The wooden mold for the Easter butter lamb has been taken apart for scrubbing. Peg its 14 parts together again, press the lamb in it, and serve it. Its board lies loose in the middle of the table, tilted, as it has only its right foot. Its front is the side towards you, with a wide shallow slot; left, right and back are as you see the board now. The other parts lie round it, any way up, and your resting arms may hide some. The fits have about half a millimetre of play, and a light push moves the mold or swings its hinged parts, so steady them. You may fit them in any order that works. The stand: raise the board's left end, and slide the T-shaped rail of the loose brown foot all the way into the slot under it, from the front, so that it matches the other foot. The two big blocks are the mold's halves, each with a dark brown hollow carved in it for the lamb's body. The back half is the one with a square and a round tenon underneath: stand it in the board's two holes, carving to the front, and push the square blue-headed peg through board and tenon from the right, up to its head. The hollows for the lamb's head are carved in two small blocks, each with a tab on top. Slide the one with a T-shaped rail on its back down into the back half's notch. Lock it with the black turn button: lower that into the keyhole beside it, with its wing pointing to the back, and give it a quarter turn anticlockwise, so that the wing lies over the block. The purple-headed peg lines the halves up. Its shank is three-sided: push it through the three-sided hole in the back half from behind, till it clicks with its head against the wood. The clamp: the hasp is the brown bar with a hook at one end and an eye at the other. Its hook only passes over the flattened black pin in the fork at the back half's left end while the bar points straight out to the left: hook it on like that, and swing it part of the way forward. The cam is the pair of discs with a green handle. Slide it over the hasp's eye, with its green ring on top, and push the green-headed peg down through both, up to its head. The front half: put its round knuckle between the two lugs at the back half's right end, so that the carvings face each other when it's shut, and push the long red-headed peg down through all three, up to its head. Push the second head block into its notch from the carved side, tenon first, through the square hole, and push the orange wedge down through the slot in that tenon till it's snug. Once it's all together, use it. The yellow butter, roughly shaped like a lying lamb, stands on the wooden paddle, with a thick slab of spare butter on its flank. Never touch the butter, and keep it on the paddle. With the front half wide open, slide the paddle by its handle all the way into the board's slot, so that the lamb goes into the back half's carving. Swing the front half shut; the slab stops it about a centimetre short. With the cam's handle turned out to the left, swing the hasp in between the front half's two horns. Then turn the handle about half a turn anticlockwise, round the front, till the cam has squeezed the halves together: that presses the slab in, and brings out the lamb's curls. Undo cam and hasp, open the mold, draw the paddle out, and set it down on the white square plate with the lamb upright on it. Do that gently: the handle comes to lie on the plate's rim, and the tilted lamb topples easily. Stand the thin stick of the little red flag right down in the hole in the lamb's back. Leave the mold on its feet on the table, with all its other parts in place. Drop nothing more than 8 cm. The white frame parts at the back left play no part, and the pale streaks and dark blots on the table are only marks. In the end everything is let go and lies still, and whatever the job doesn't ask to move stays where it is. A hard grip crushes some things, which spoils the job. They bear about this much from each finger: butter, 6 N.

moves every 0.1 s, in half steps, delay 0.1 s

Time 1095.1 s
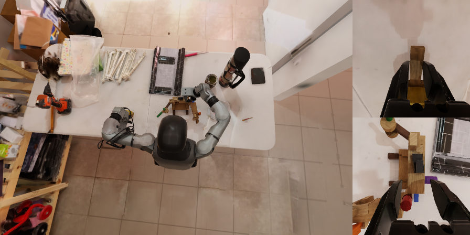C578 R514729333451587501497498600044e556676292 L410749297472596495405473513019e419674271

R496522501
R499516498
R500512497
R502512496
R502510496499500498474
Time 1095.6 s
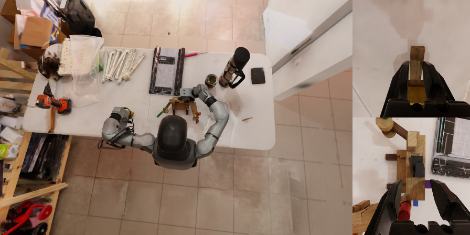C578 R512732334451587501498497600044e555678293 L410749297472596495405473513020e419674271

R502510496499500498474
R502508496499500498486
R503508497499500498486
R503508497499502498486
R502508499
R502508499
R502508499
R502508499
R502508499
R502508499
R502508499
R502508499
R500508497
R502504499
R500500500500500500490
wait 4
L517478512500504500490
L535454524500508500490
L562434532499514498490
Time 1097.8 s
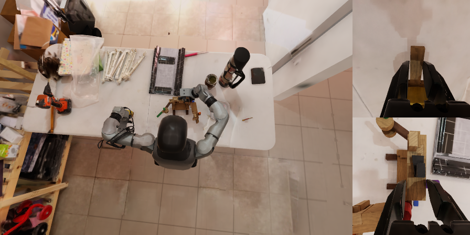C578 R512733333451587501497497600032e555678293 L411747299471596496405472514020e420674271

L574428528497516497490
L590432522496518495490
L596434517496516495490
L607442511498516494490
L608450503495512494490
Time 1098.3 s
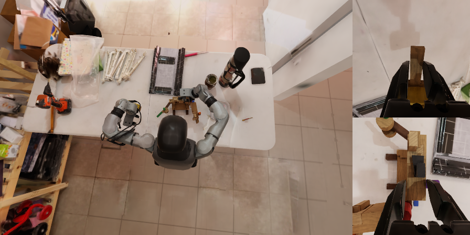C578 R512733333451587501497497600032e555678293 L428731306470595501408471525020e421672276

L610462496495508494490
L613468493495506494490
L613476491495504494490
L615482492495500494490
L613490491498496494490
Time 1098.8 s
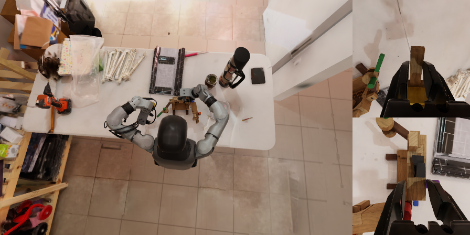C578 R512733333451587501497497600032e555678293 L450724307474596502409474532020e426670284

L613494491499494493490
L613504491500490490490e577468551
L615508492501488489490e585468544
L606524491500484490490
L603536491498478488490
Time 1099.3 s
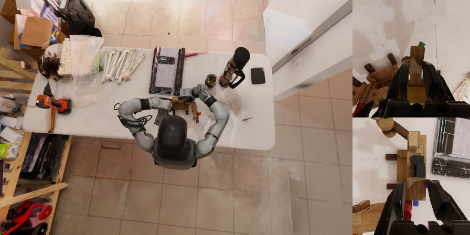C578 R512733333451587501497497600032e555678293 L478724304479598501407480531019e444665298

L601546495501476486490
L600552496505476483490e580518523
L590564497508474481490e571528517
L576576498509470482490
L556584499509470482490
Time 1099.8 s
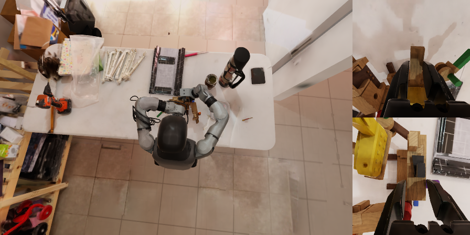C578 R512733333451587501497497600032e555678293 L499737300489599497402490516019e461670305

L545584502512474483490
L528570506511480486490
L519554508511486488490
L510526512511492494490
L508508509507498497490
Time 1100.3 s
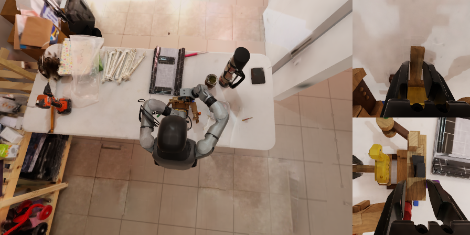C578 R512733333451587501497497600032e555678293 L506754298499600498400499499020e468682306

L505500509
L504498505
L504498505
L504498505
L504496505
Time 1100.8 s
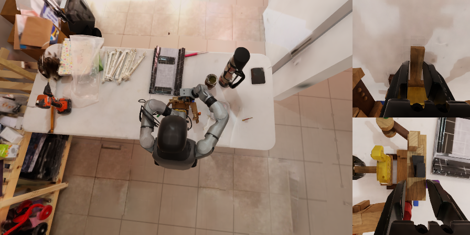C578 R512733333451587501497497600032e555678293 L506755299500600500400500497020e468683306

L503496503
hold
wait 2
R502504499 L501500502
R503506497 L501498504
R502508496 L501496504
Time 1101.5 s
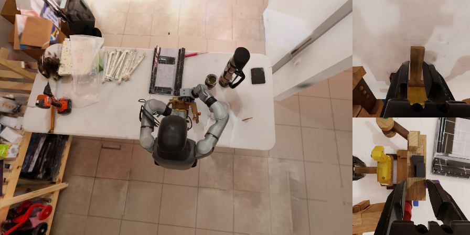C578 R512733333451587501497497600032e555678293 L507755299500600502400500498020e468682306

R503510495 L501496507
R503512495 L501496507
R505514493 L501496507497500500490
R507516492 L501496507
R507516492 L501496507
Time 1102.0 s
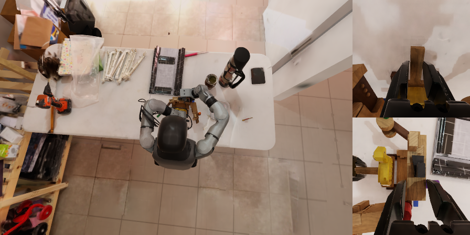C578 R512733333450587502497496600032e555678293 L507754300501600501400501499020e468682306

R507516492 L502496506
R507516492 L501496507496498498490
R505516493 L502494509
R507516492 L502494509
R507516492 L505494506496498498490
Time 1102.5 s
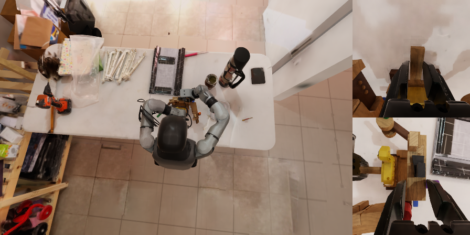C578 R512733333450587503497495600032e556678293 L507754302501600500400501500020e467681306

R507516492 L505496506
R507516492 L504498505
R505516493 L503500503
R505516493 L503502503
R507516492 L503502503
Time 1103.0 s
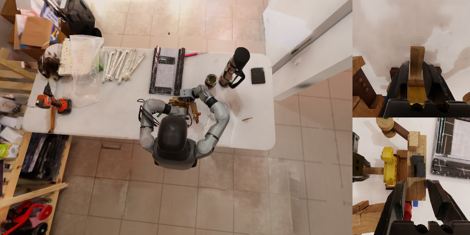C578 R512733333450587503497495600032e556678293 L507754304501600500400501500020e467681306

R505516491 L503502503
R504516492 L501502504
R507516492 L501502504
R507516492 L501502504
R504516492 L501502504
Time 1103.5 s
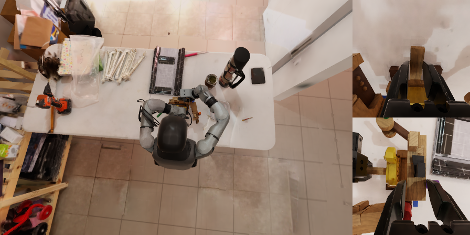C578 R512733333450587503497495600032e556678293 L507754305501600499400501500020e467682306

R507516492 L501502507
R507516492 L502500506
R505516493 L502500509502496499490
R507516492 L502500512504496499490
R505516493 L501500514506496498490
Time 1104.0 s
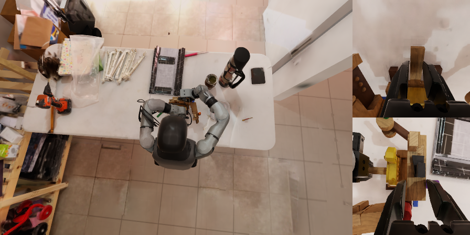C578 R512733333450587503497495600032e556678293 L507754305500600498400500500020e467682306

R504516492 L503500513506498498490
R505516491 L503500513
R505516491 L502500512
R504516492 L502500512504498499490
R505516493 L502500512
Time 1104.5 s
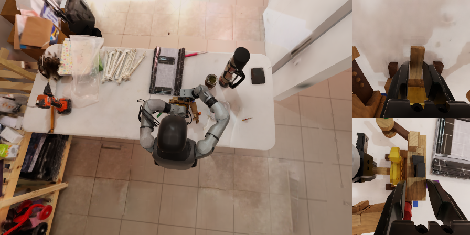C578 R512733333450587503497495600032e556678293 L507754307501600501400501499020e467682306

R507516492 L502500512
R505516491 L502500512
R504516492 L502500512
R505516493 L502500512
R507516492 L500500510
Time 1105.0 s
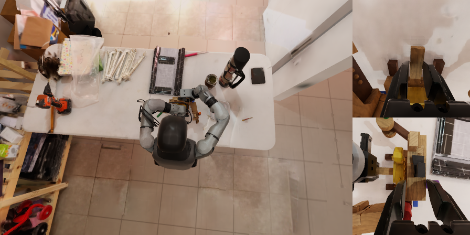C578 R512733333450587503497495600032e556678293 L507755309501600502400501499020e467682306

R504516492 L500500510
R504516492 L502500509
R507516492 L502500509502500499490
R505516491 L502500509
R504516492 L502500509
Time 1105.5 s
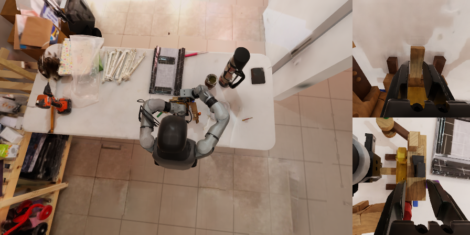C578 R512733333450587503497495600032e556678293 L507755311500600503400501499020e467682306

R505516493 L502500512
R507516492 L502500512
R504516492 L502500509
R505516491 L502500509
R504516492 L502500509
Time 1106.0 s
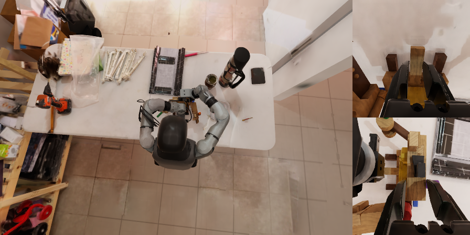C578 R512733333450587503497495600032e556678293 L507755313501600503400501499020e467682306

R504516492 L503500510
R507516492 L503500510
R504516492 L503500510
R504516492 L503500513
R505516491 L503500513
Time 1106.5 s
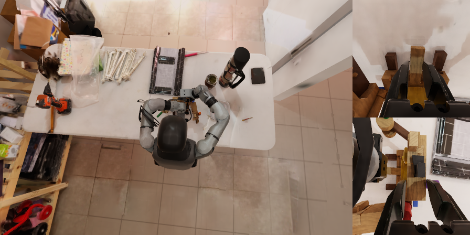C578 R512733333450587503497495600032e556678293 L506755314500600502400500500019e467682306

R504516492 L504500512
R504516492 L504500512503494497490
R505514493 L503500510503494497490
R503510495 L503500507505494496490
R502508496 L505500506505494496490
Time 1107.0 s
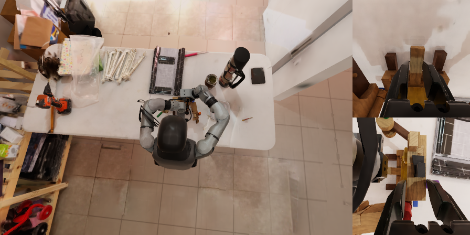C578 R512733333450587503497495600032e556678293 L506755314500600502400500501019e467682306

R502506496 L504500505503496497490
R500504497 L503500503
R500502500 L503500500
R500500500 L503502500
hold
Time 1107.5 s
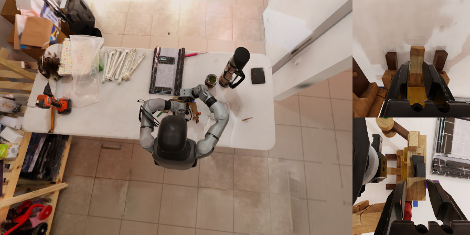C578 R512733334450587502497496600032e555678293 L507755314500600503400500500019e467682306

hold
hold
hold
hold
L502500499500500500514
L500500500500500500512
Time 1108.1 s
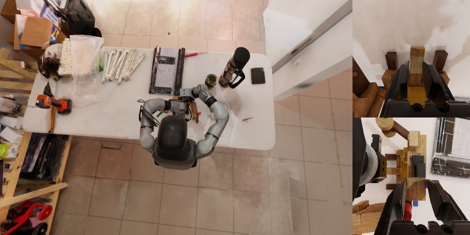C578 R512733334451587502498497600032e555678293 L507755314500600504400500499021e467682306

L499500498500500500508
hold
hold
hold
hold
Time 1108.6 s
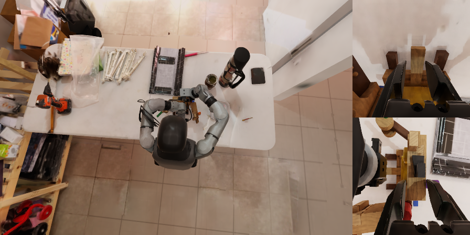C578 R512733334451587502498497600032e555678293 L507755314501600504400501499030e467682306

hold
L500500500496500501500
L498500501
L500500503496498501500
L500502500493498501500
L502502499494498499478
L505500496496500498478
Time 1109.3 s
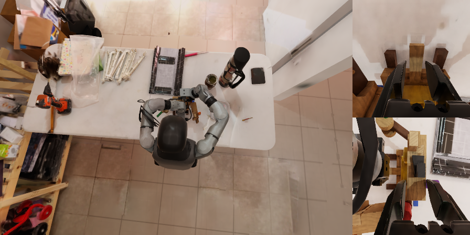C578 R512733334451587502498497600032e555678293 L506755315500600503400500499030e467682306

L505498496497500500488
L503498497497500500489
L503500497497500500489
hold
hold
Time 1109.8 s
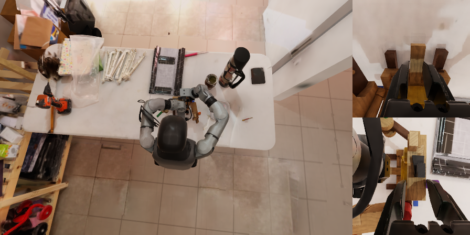C578 R512733334451587502498497600032e555678293 L506755315500600501400500499019e467683306

hold
hold
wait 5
L500500497500500500514
L500500497500500500513
L500498500500500500509
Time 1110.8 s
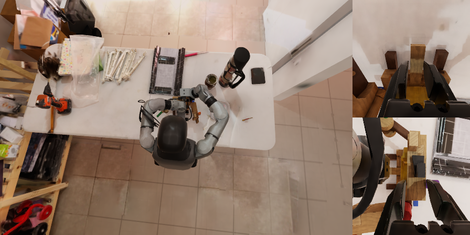C578 R512733334451587502498497600032e555678293 L507755314500600501400500499026e468683306

L498498504
L498498504
L498498504
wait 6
L501476502
L500452500
